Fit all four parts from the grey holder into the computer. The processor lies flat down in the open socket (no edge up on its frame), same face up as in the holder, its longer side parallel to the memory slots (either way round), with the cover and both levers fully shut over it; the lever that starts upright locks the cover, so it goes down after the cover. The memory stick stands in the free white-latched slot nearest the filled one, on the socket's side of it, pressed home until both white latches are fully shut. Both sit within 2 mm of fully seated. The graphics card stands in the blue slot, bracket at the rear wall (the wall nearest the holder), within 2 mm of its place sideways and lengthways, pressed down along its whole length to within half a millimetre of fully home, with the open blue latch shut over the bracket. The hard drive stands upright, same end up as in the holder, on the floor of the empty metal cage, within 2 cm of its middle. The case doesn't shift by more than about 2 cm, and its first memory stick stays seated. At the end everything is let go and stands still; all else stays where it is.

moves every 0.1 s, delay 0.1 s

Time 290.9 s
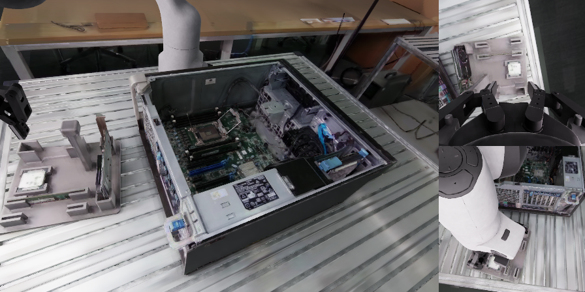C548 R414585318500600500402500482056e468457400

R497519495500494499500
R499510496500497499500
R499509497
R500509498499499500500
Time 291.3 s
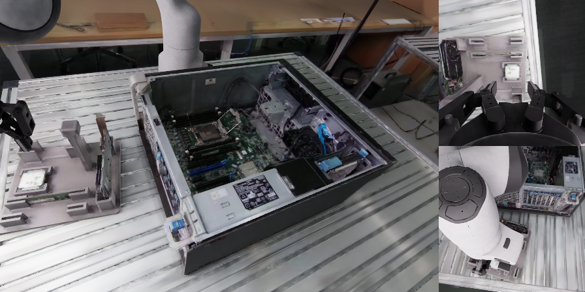C548 R412592317500600501403500475056e467460393

R501511498
R502510498
R501507498
R500507498500499499500
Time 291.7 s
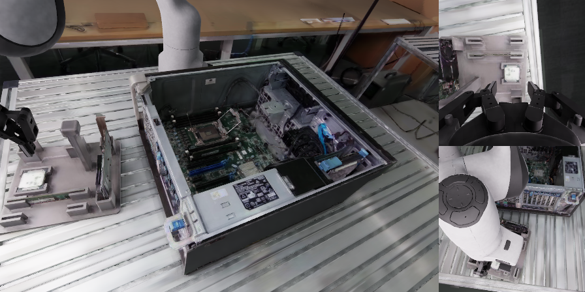C548 R412596316500600500403500475056e467461390

R500508498
R501507497
R501503498
R501501499
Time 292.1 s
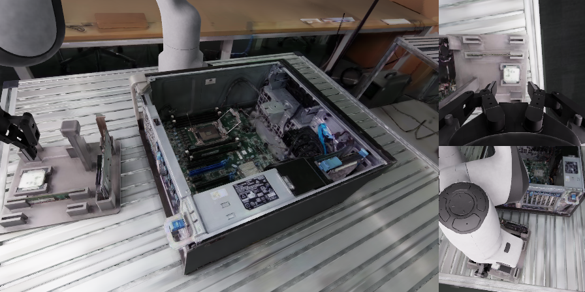C548 R412599316500600501404500474056e467462388

R501499498
R502499498
R502499498
R502500499
hold
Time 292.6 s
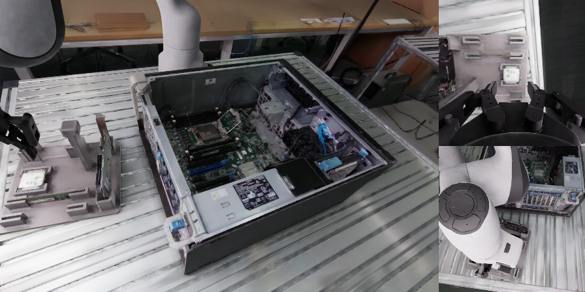C548 R412599316500600500403500474056e467462388

hold
hold
R501511500
R501522500
R499530500
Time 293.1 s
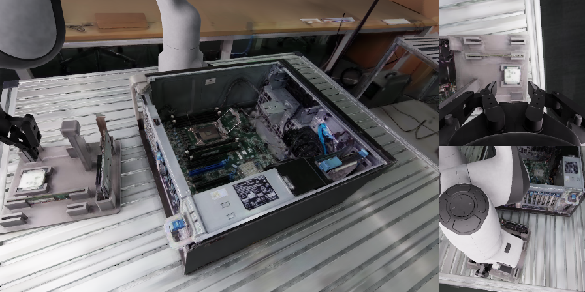C548 R412601316501600500404501474056e466463387

R499526499
R499515498
R499511499
R499512499
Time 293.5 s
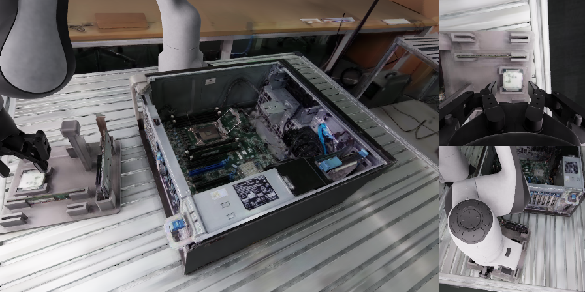C548 R412610316501600500403501474056e465467381

R499513499
R499510499
R499508499
R499506499
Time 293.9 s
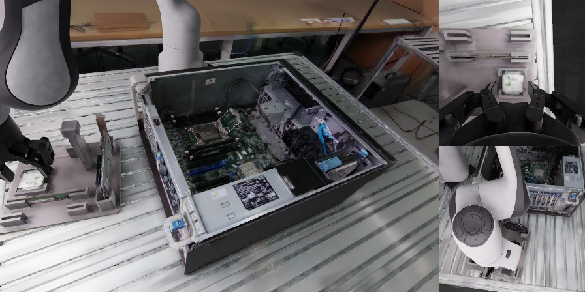C548 R412614316501600500403501474056e464469378

R499508499
R499508499
R499506499
R499504499
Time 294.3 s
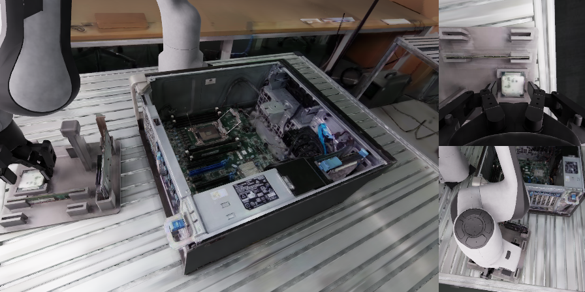C548 R412616316501600500403501474056e463470377

R500501499500500501473
R500501500500500501473
R500501500500500500477
R499501501500500500486
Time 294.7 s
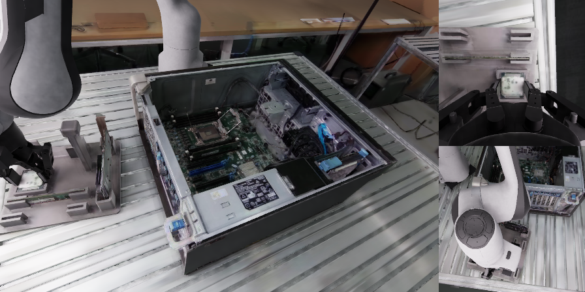C548 R412617316500600500404500474042e463470376

R499501501500500500489
R500501500500500500489
R500501500500500500489
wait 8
R500490500
R500479500
R500461500500504500490
R501451501500508500490
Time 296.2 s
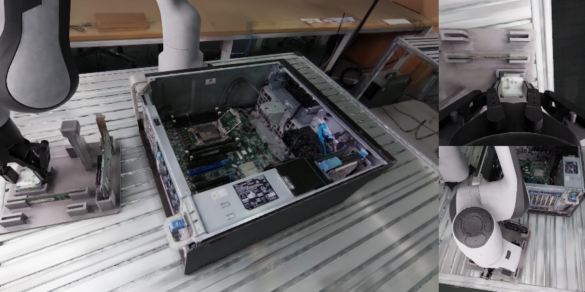C548 R412612316500600500403500475040e464468379

R501444502500511500490
R501442502501514500490
R502440502501515500490
R503441502501515500490
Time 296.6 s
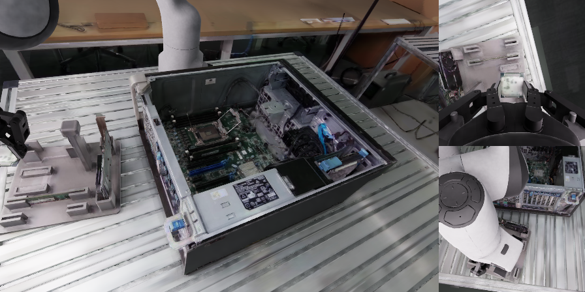C548 R412590316501600499400501492040e467460394

R507451505501514501490
R511460508501513501490
R519476512500511500490
R525485514500510500490
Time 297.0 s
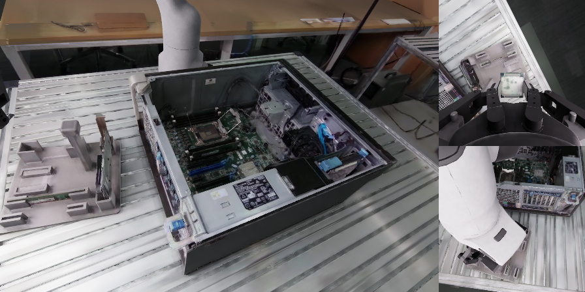C548 R415572317500600500401500512040e468455408

R530494517500509500490
R532496517500509501490
R532497518500509500490
R531498518500509501490
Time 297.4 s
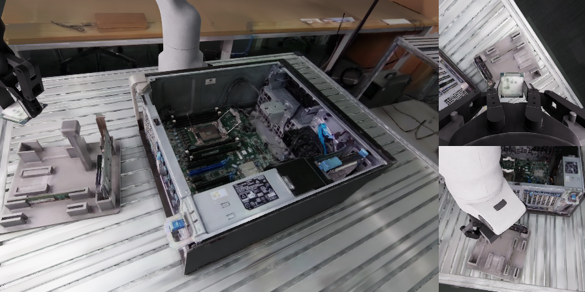C548 R427570323501600500403501525040e470453420

R531498517500509501490
R531498518500509501490
R531498518499510500490
R530498518499510500490
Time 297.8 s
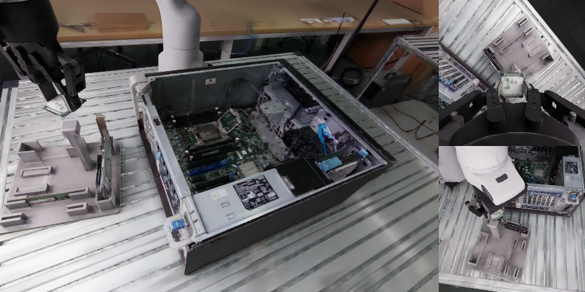C548 R440570330500600500408500538040e472453430

R531498518500509501490
R531498517500509501490
R531497517500509501490
R531497518499509500490
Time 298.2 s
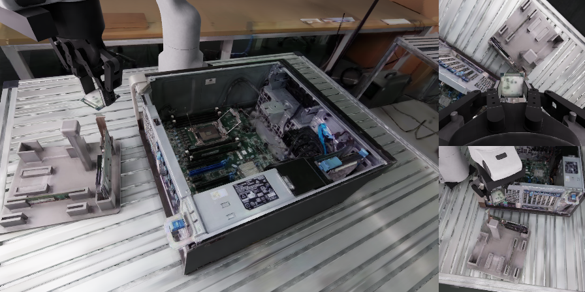C548 R453570336500600500414500550040e474454440

R532498518500509500490
R532499517500509500490
R532498517500509500490
R532498517499509500490
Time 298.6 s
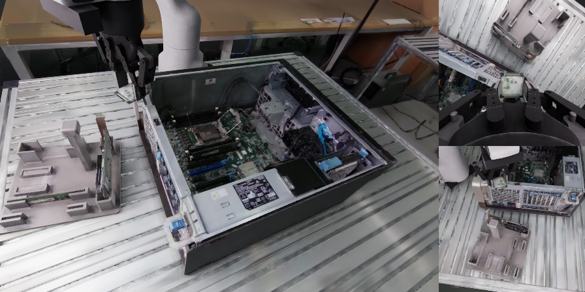C548 R466570343500600500421500561040e476456450

R531500518500509500490
R532503516500510500490
R531506515500510500490
R530508515499509500490
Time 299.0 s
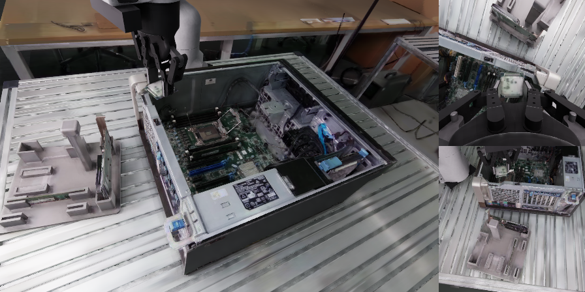C548 R478571350500600501430499571040e477459458

R528512515499509500490
R527515514499509500490
R526518513499509500490
R527520512499509500490
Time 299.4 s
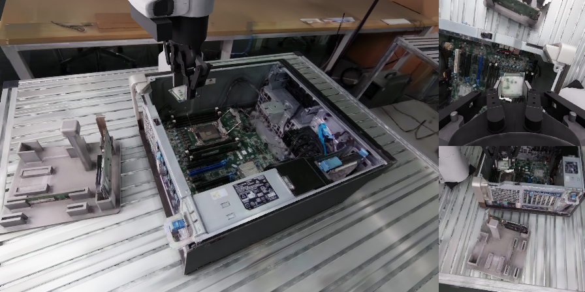C548 R489577355499600500440500580040e478460461

R526521512500509500490
R527521511500509500490
R523521509499510499490
R520524510498510500490e593532523
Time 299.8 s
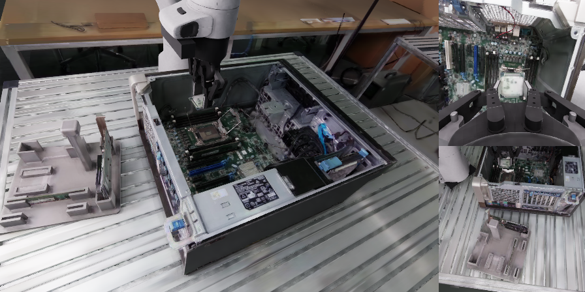C548 R500585360499600502450498587040e486460459

R518533511498508500490e573525508
R517541510499505500490e546508484
R509541505e523490460
R502532500
